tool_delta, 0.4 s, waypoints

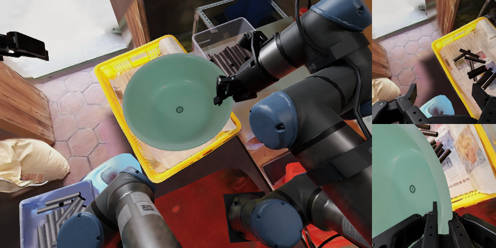R 110 449 258, -46 89 -1, 89 46 2, 10. L -338 311 281, -4 87 49, 100 2 5, 87. Camera 752, 3 92 38, 100 -3 0

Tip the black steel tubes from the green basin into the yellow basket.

R555580478500500500490
